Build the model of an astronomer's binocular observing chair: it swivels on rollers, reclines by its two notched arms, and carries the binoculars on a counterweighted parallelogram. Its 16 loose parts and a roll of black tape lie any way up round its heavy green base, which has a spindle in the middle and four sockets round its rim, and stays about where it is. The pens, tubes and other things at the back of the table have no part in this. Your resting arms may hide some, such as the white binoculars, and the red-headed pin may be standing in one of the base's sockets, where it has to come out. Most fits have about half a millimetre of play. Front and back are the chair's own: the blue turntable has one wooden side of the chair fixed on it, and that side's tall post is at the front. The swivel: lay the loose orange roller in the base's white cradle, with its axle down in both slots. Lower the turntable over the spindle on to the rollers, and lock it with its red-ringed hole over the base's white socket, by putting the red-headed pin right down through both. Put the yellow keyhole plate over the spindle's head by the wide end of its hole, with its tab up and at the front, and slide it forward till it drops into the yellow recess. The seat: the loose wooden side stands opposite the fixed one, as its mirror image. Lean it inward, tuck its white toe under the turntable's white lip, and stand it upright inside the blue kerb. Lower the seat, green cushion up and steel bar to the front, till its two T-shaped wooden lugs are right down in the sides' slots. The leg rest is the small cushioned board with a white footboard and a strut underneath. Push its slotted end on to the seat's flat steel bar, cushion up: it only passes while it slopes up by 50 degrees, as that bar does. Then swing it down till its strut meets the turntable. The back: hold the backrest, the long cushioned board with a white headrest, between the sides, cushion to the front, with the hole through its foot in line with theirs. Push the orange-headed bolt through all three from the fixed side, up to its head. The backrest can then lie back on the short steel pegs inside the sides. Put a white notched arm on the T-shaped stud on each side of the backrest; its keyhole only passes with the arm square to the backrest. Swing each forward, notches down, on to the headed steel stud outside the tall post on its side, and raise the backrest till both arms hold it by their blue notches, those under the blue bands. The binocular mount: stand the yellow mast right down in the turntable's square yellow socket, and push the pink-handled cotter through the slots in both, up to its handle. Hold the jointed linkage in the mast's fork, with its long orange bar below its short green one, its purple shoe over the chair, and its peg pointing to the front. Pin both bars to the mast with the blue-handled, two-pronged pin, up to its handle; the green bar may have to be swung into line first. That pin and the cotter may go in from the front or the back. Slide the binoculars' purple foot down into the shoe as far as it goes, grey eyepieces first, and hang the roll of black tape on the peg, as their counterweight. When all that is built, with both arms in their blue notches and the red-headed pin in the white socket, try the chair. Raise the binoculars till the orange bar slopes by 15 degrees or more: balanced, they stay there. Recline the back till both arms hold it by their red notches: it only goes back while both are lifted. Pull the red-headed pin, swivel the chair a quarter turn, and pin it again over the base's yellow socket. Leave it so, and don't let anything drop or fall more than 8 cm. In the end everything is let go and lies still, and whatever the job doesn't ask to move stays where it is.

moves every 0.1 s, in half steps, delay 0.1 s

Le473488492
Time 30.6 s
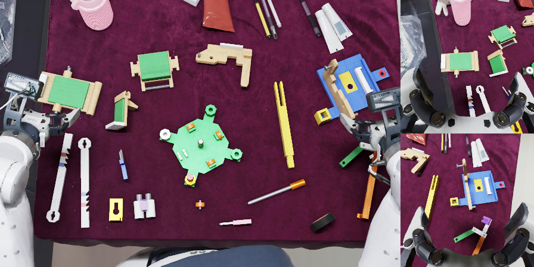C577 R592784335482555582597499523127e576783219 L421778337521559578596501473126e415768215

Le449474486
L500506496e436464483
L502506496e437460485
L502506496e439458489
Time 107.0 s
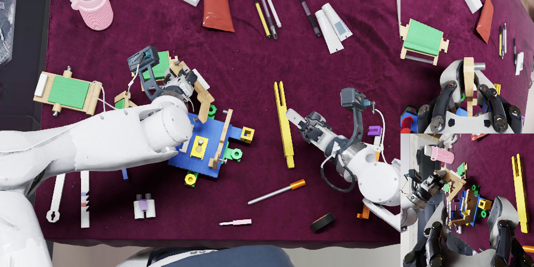C577 R551783329443544569561579501069e635723230 L491797360514567573582451529011e420715287

L499492460458528548491
L497494462458526550491
L493492468460526549491e612404515
L493498466458528550491e639410505
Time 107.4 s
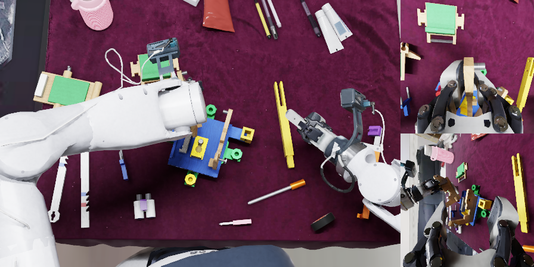C577 R551783329443544569561579501069e635723230 L491797350500589545598490520011e432700291

L484500473460528553491
L482516475462526553491
L488534473460526551491
L491544483473518536491
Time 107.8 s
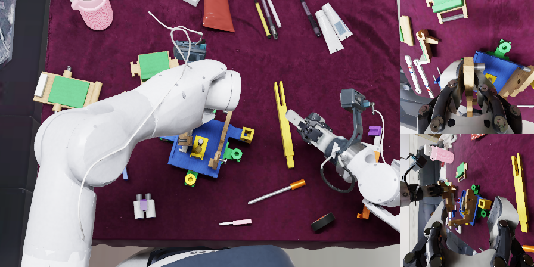C577 R551783329443544569561579501069e635723230 L490801340469594514594532492011e461693289

L494546495488510521491
L492532499495502508491
L496520496496500504491
L496512498
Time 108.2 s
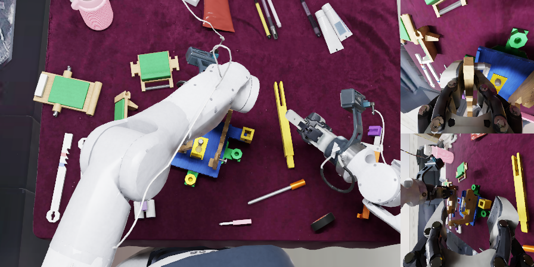C577 R551783329442544569561579501069e635723230 L490807339462592510591540485011e472701287

L498512496498502502491
L498512496498502502491
L498510496496500504491e494522502
L498510496e492524503
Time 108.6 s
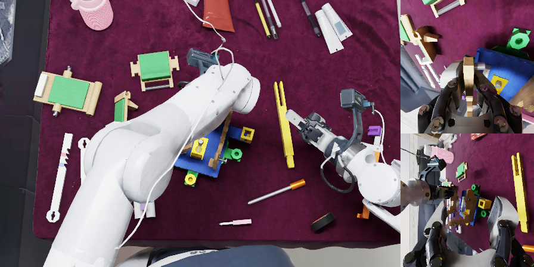C577 R551783329442544569561579501069e635723230 L490809339460591510589542484011e472704287

L501512492
L498510496498500500491
L496508498
L498508496498500502491
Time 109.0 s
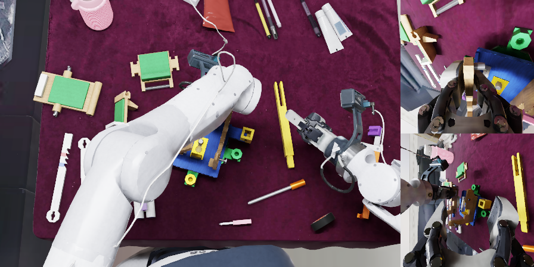C577 R551783329442544569561579501069e635723230 L490811339459591509589542483011e472707287

L498508496
L498506498
L496506498498500502491
L498504498e492514503
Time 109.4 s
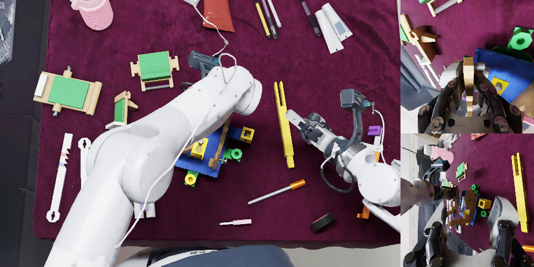C577 R551783329442544569561579501069e635723230 L490811338458591508589542482011e472708286

L498504498e490512503
L502504494
hold
L496500502
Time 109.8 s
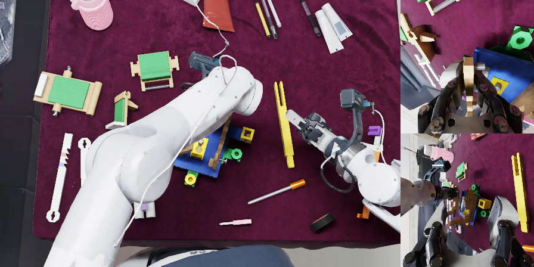C577 R551783329442544569561579501069e635723230 L490812338458590508589543482011e472709287

hold
hold
hold
hold
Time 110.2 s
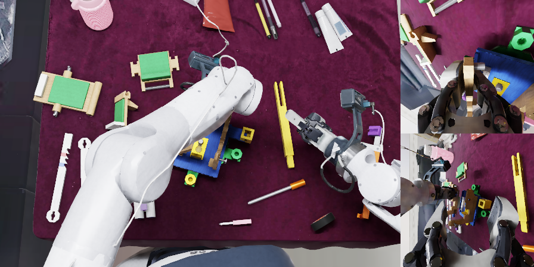C577 R551783329442544569561579501069e635723230 L490812338458590508588543482011e472709287

hold
L498500498
L496498498498498500491
L498504498
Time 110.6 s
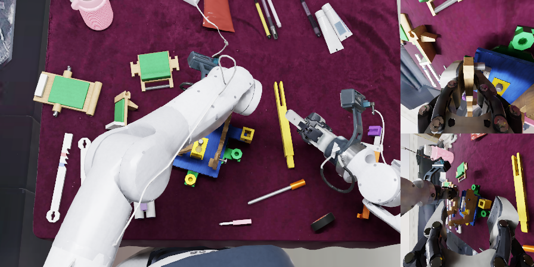C577 R551783329442544569561579501069e635723230 L489812338458590507589543482011e471710287

L500512502
L500518500
L502518498
L500510500
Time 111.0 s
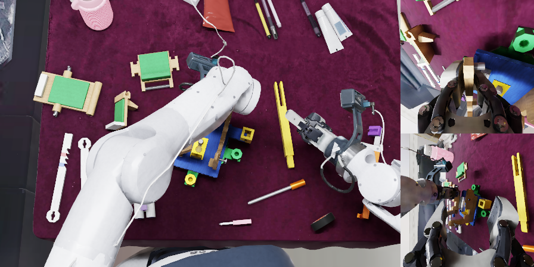C577 R551783329442544569561579501069e635723230 L489814338458590506589543483011e471712286

L500506496e488506505
L500502494e485500507
L509508485498506494491
L515508491497516492491
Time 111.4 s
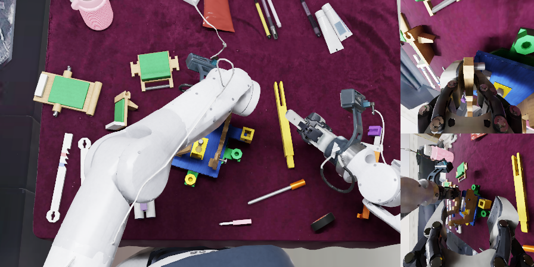C577 R551783329442544569561579501069e635723230 L489815338458590508589543482011e470713287

L514502495498516494491
L508500495498508496491
L504500498
hold
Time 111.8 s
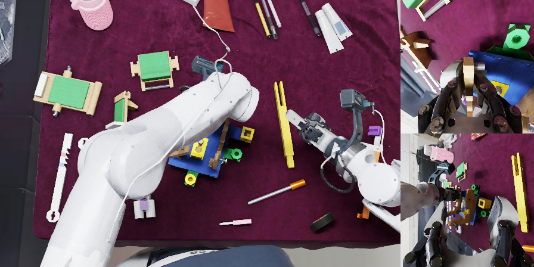C577 R551783329442544569561579501069e635723230 L491816337462592510588540475011e468711288

hold
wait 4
L508502497498500494491
L512504497497500488491
L510502497497500488491
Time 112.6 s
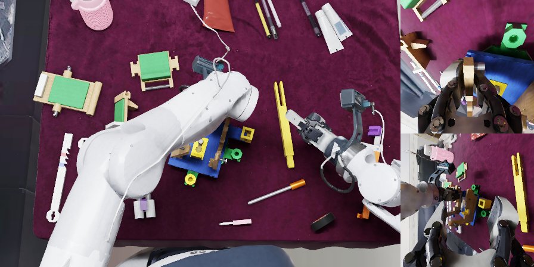C577 R551783329442544569561579501069e635723230 L492816337464593509589537474011e467711288

L506500498497500490491
L504500498494500480491
L502502500492500471491
L500504498492500471491
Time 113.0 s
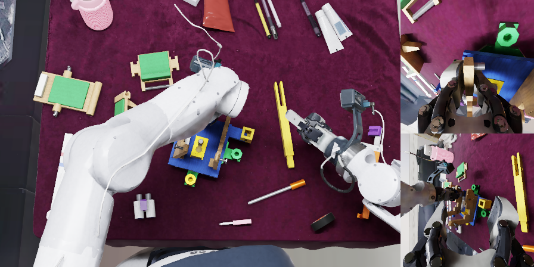C577 R551783329442544569561579501069e635723230 L492816337475597506593525473011e461709290

L500504498492500475491
L500506500492500473491
L498508500492500473491e440512503
L498506498497498482491
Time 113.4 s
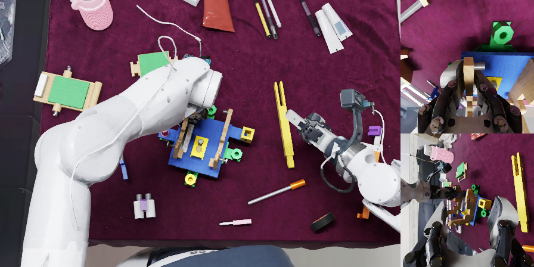C577 R551783329442544569561579501069e635723230 L492817337497600499596503472011e450709292

L498504498500498494491
L500504498
hold
hold
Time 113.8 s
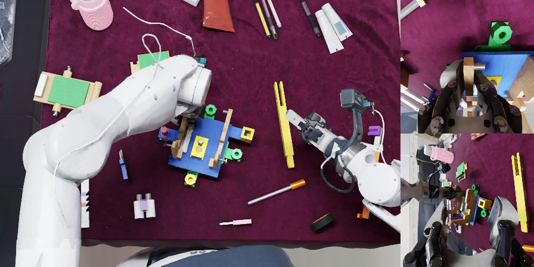C577 R551783329442544569561579501069e635723230 L492817337500600499596500473011e446710292

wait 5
L498504498498500500514
L498504498498500500512
L500502500500500500510
L498498504
L498496504
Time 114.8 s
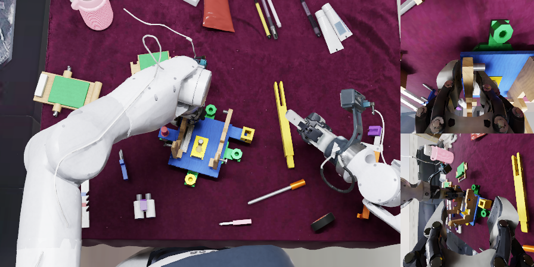C577 R551783329442544569561579501069e635723230 L492818336500600498596500473021e446710292

L498496504
L498498504
hold
hold
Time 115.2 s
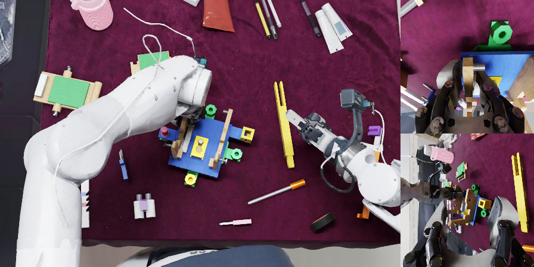C577 R551783329442544569561579501069e635723230 L492818337500600499596500473021e446710292

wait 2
L500474500
L500448500
L500420506502498500500
L501408508504498500500
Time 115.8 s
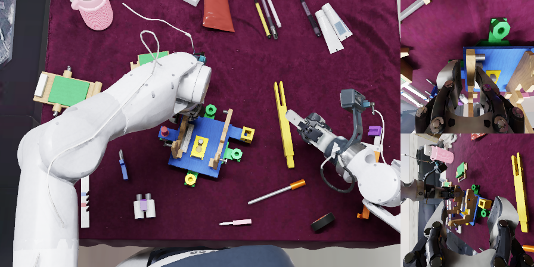C577 R551783329442544569561579501069e635723230 L491812337499600499596501473021e444705292

L479426534522486498540
L458452558538472495540
L441496567544464494540
L441526569546464496540
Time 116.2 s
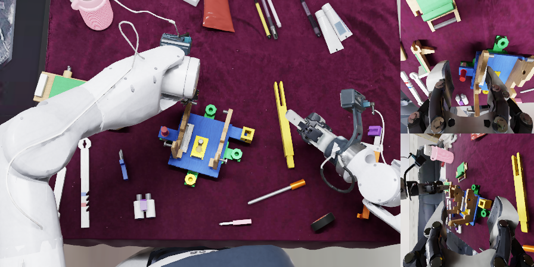C577 R551783329442544569561579501069e635723230 L483799350499597524600503491064e434699291

L446562555540466497540
L454580546536470495528
L469588535522480496513
L480588528508488497500e532562499
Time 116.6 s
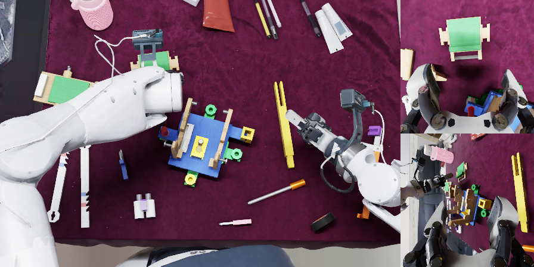C577 R551783329442544569561579501069e635723230 L474810360494588547599502510105e427709290

L497550518e532528501
L496518506
hold
L502502498
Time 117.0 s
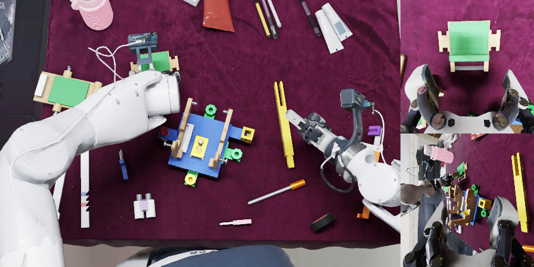C577 R551783329442544569561579501069e635723230 L472818364493587549599500514107e431716290

L504502496
L504502498
L502502498
hold
hold
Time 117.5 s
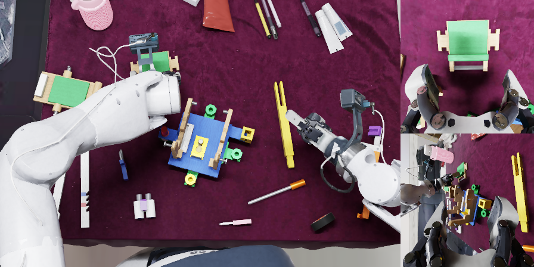C577 R551783329442544569561579501069e635723230 L473818363493587548599500514107e431717290

hold
L496516506502500500500
L495530512
L495526510
L497520512
L499518514
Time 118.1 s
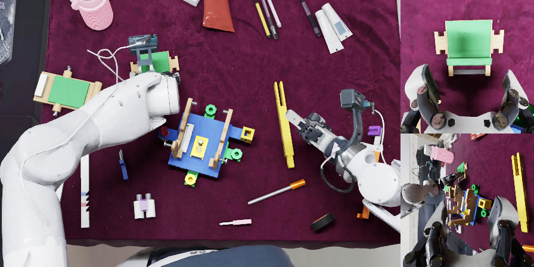C577 R551783329442544569561579501069e635723230 L472823366493587549599500514107e434720289

L497520512
L497516510
L497510508
L498510506
